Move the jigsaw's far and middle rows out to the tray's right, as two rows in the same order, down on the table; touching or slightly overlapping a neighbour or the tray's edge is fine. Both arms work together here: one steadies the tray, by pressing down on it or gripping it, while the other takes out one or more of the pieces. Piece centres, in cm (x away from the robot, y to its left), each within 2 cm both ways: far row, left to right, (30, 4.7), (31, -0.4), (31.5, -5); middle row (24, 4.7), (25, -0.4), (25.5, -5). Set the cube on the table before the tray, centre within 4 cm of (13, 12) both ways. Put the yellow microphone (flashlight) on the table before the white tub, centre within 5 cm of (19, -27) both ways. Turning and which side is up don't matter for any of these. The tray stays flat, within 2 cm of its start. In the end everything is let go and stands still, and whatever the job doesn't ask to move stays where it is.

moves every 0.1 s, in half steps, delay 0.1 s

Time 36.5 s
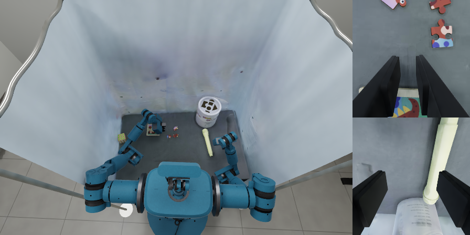C559 R578816381496597526401500486054e591807326 L466836421536593502504501400016e409792356

L431512515500508494500e496506492
L442512509498506494500e498504494
L456510504498504494500e500502496
L476506501e500502496
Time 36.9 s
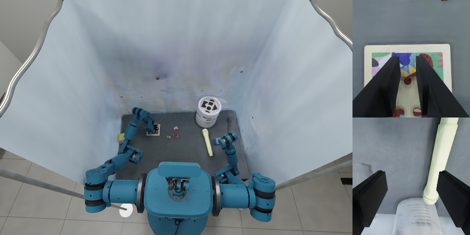C559 R578816381496597526401500486054e591807326 L453839424541591500499500400016e408793355

L492502500e500500498
hold
hold
hold
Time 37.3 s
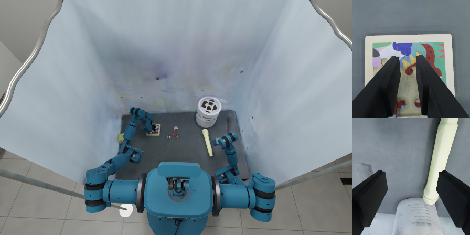C559 R578816381496597526401500486054e591807326 L452839424541591500499500400016e408794354

hold
L502504500500502500495
L502510498500502500495
L500508500
L500506500
L500504500e482500501
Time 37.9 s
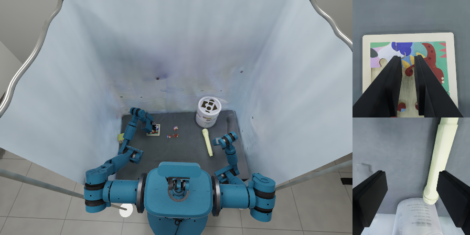C559 R578816381496597526401500486054e591807326 L452840424541591499498500400013e407794354

L500504500e478500503
L498504500
hold
hold
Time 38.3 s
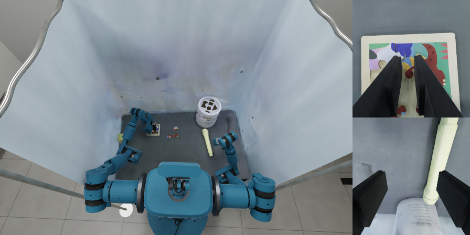C559 R578816381496597526401500486054e591807326 L452841424541591499498500400013e406794355

hold
L498502500
L496506500
L496508500
L498508500
L500506500
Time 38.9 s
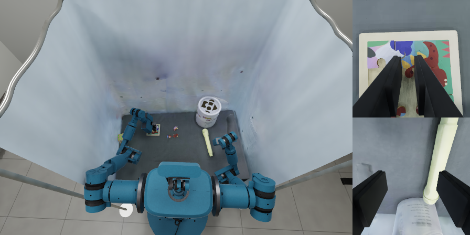C559 R578816381496597526401500486054e591807326 L452842424541591499498500400013e405794354

L500504500
L498502500500500500495e486500501
L500502498500500500495e486500501
L498502498500500500495
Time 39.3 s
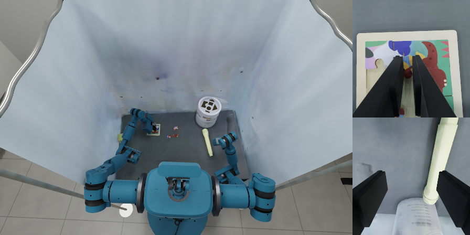C559 R578816381496597526401500486054e591807326 L452842424542591500498500400007e404794355

L498502500500500500495
hold
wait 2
L502490502500500500507
L502480504
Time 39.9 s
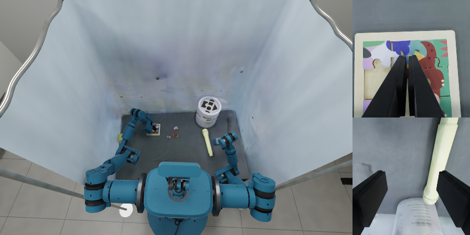C559 R578816381496597526401500486054e591807326 L452842424541591499498500400002e404794355

L502474504
L500472502
L500484502
hold
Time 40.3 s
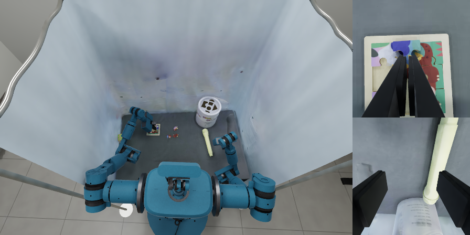C559 R578816381496597526401500486054e591807326 L452838424541591499498500400002e404793356

hold
hold
L514498503500492500500
L528496507500486500500
L565494511500472500500
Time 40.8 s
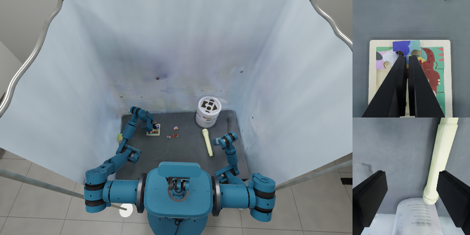C559 R578816381496597526401500486054e591807326 L455837425541591502504500400002e408793355

L595490515500456500500
L618490500500450500500e573514474
L630492488500444500500e574514466
L624500462500450500500
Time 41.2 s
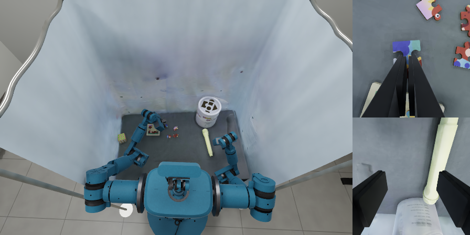C559 R578816381496597526401500486054e591807326 L478835427536592518545500411002e422795350

L621504440500458498500
L611514431500478498500e550518454
L599522427e519514473
L554532455
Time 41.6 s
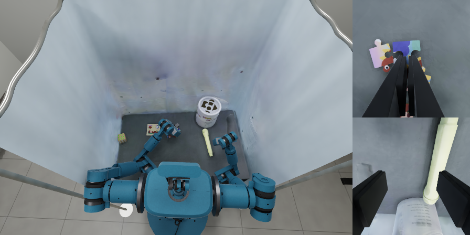C559 R578816381496597526401500486054e591807326 L502837414533591525562499421002e435799341

L525538479
L508526492e473504513
L500512498e461498528
L494504504502502502515
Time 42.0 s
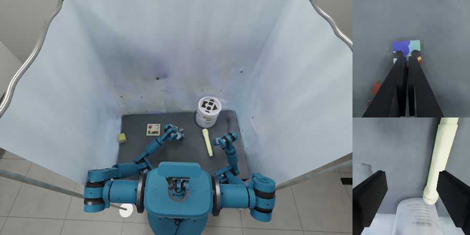C559 R578816381496597526401500486054e591807326 L505843410533591524561499421002e433800341

L498500500500502502515
L500488500500500500505e473488529
L500478500e466484538
L494470504
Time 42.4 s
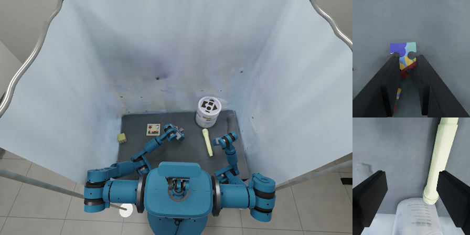C559 R578816381496597526401500486054e591807326 L505841410533591524561499421017e429798345

L498464502
L500480502e489486521
L500496502e487490517
hold
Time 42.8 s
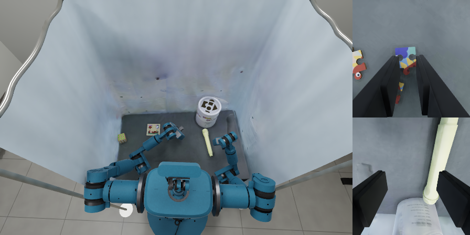C559 R578816381496597526401500486054e591807326 L505836411533591524561499421017e427796349

hold
hold
L490502504500494502500e498500500
L463506520498480502500e488506499
L426510536496462502500e476512495
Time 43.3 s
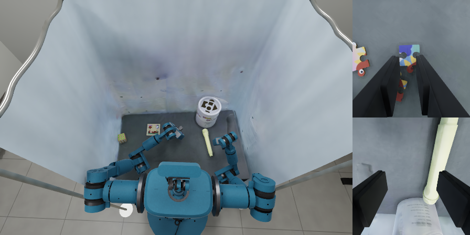C559 R578816381496597526401500486054e591807326 L502836412530592526566499425017e424797349

L396512547498446502500e466516494
L376514550500436502500e458518492
L366512547500434500500e457518490
L368508542502436500500e459516490
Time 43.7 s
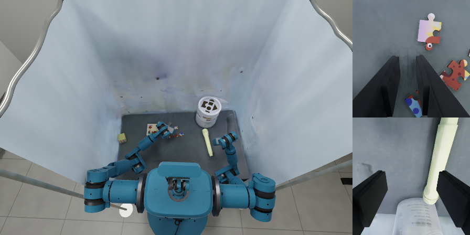C559 R578816381496597526401500486054e591807326 L476838423515592536593499464017e417799348

L379504532502442500500e464512494
L405500521502456500500e472510493
L443500513502474500500e484506495
L480500505502492500500e492502498
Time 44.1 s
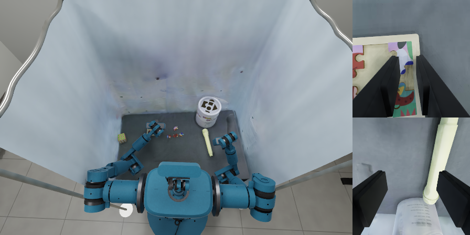C559 R578816381496597526401500486054e591807326 L456839429502592540600499498017e411802346

hold
hold
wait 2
L502504498500500500495
L506508498500500500495
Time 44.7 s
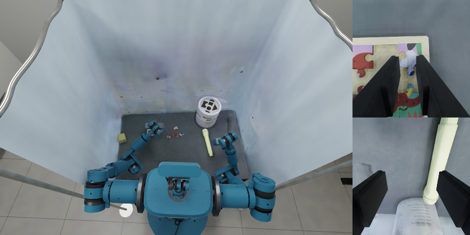C559 R578816381496597526401500486054e591807326 L455839429501591541600499498014e410802346

L504508498500500500495
L500506498e486496509
L500504500e483494511
L498504502
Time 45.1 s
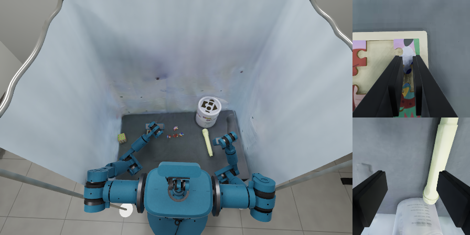C559 R578816381496597526401500486054e591807326 L455841428501591541600499499010e409802346

hold
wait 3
L498502500
L496504500
L498506500
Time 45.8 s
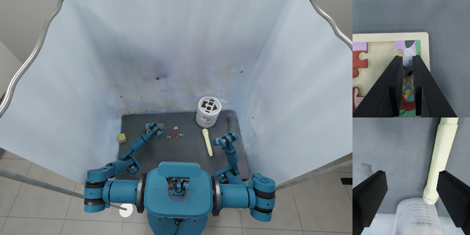C559 R578816381496597526401500486054e591807326 L455841429501591541600499498009e408802347

L500510500
L500508500e488496507
L498508498e486494509
L496504500500500502495
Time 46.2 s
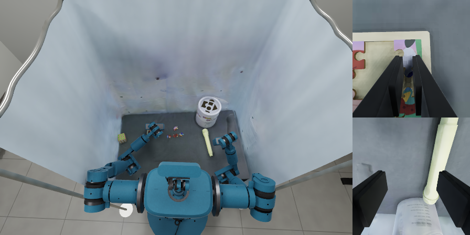C559 R578816381496597526401500486054e591807326 L455842429502591541600499498009e407802347

L498502500500500500495
hold
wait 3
L502490502
L504478504
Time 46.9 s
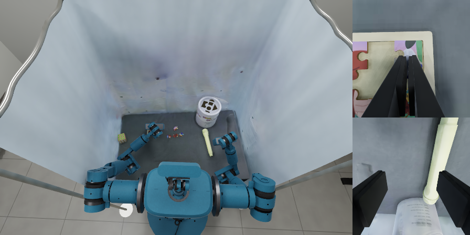C559 R578816381496597526401500486054e591807326 L455842429501591541600499499002e406801348

L502474504
L502472502
L500484502
Le494494508
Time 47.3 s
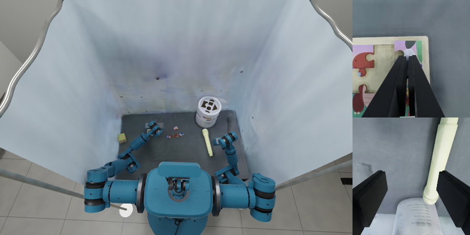C559 R578816381496597526401500486054e591807326 L455838429501591541600499499002e407800349

hold
hold
hold
hold
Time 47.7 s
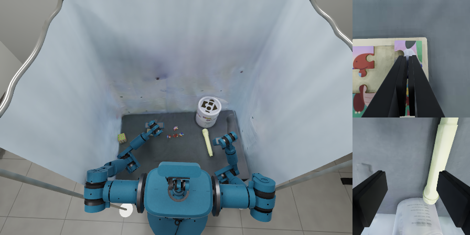C559 R578816381496597526401500486054e591807326 L455838429501591541600499499002e407799350

L514498499500504500500
L526498497500510502500
L554492495500522500500
L578488494500530500500
L600488493500536500500
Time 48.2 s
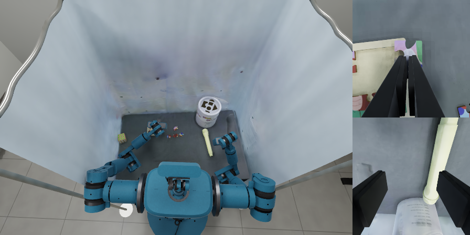C559 R578816381496597526401500486054e591807326 L466836428507591540599500484002e410797352

L616488492500544500500e537464530
L620494492500546500500e541462528
L618502492500544500500
L608514491500540500500
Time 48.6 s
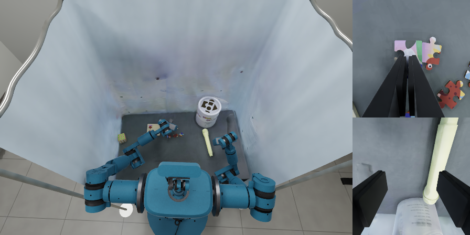C559 R578816381496597526401500486054e591807326 L493836426521591535587499450002e419790357

L596520493500536500500
L556528495500526500500
L520534497500518500500
L504526498500508500500
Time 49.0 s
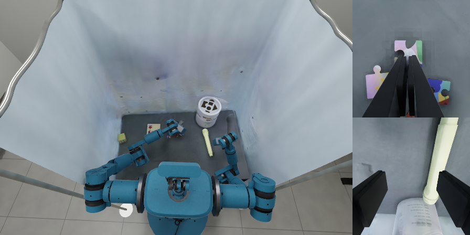C559 R578816381496597526401500486054e591807326 L507841425528591530574499432002e426786359

L500512500
L500504500500500502515
L500498500500500500515
L498488500500500500505
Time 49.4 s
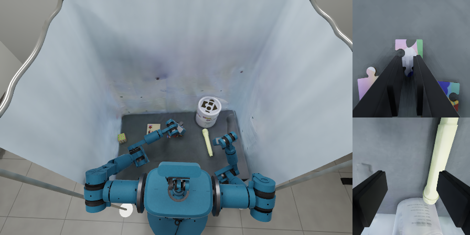C559 R578816381496597526401500486054e591807326 L506843425528591530573500432017e425786359

L498478500
L500470502
L502464500
L502480500
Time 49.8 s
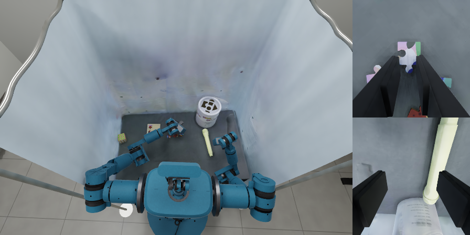C559 R578816381496597526401500486054e591807326 L506837425527592530573500432017e425785360

L500496502
hold
hold
L478500505500492498500e490510494
L421504518498472496500e469538477
